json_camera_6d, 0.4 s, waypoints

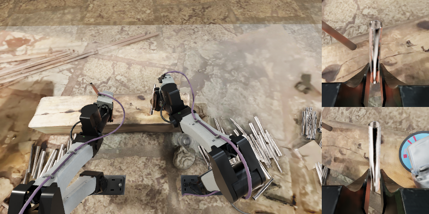R -36 -30 773, -50 -40 77, 86 -13 49, 15. L -249 -2 777, 7 -65 76, 96 23 12, 15. Camera 808, -1 -42 -91
{"right": {"position": [-0.036, -0.030, 0.773], "rotation": [0.094, -0.906, -0.412, 0.863, -0.133, 0.488], "gripper": 0.015}, "left": {"position": [-0.249, -0.002, 0.777], "rotation": [0.254, -0.724, -0.641, 0.965, 0.235, 0.118], "gripper": 0.015}}

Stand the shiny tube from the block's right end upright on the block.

{"right": {"position": [-0.109, -0.089, 0.772], "rotation": [0.048, -0.719, -0.693, 0.830, -0.358, 0.428], "gripper": 0.000}, "left": {"position": [-0.264, -0.040, 0.767], "rotation": [0.082, -0.602, -0.794, 0.997, 0.056, 0.060], "gripper": 0.000}}
